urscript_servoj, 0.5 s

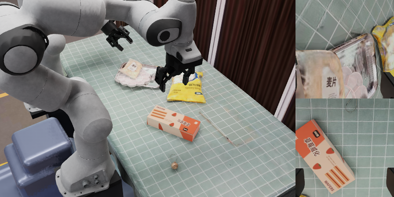R joints -1 -39 -1 -153 -1 112 46, 327 -261 308, -3 0 -100, -100 4 3, 85. L joints 19 3 7 -152 -81 134 18, 425 324 117, 47 -55 -69, 35 -60 72, 85. Camera -175 -952 1029, 36 64 -68, 87 -50 0
servoj([-0.0173, -0.6891, -0.0183, -2.6758, -0.0100, 1.9564, 0.8040]) # right
rq_move(0) # right
servoj([0.3245, 0.0549, 0.1243, -2.6611, -1.4106, 2.3435, 0.3139]) # left
rq_move(0) # left

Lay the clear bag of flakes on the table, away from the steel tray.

servoj([0.3865, 0.1294, 0.0987, -2.6600, -1.5588, 2.3937, 0.2741]) # left
